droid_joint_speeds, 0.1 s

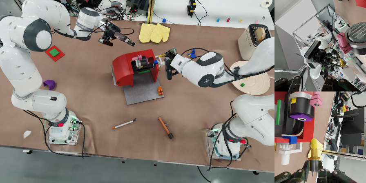R joints -60 46 119 -152 -115 122 13, 368 -109 319, 77 39 -50, 43 26 87, 18. L joints -3 15 -17 -116 -75 83 -101, 385 108 374, -55 -83 -2, 51 -31 -80, 34. Camera -283 28 1110, 44 3 -90, 9 -100 1

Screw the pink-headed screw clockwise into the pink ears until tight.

[0.37, -0.36, -0.31, -0.08, -0.56, -0.15, 0.82, 1.00, 0.02, -0.18, 0.02, -0.26, -0.18, 0.08, -0.20, 0.60]
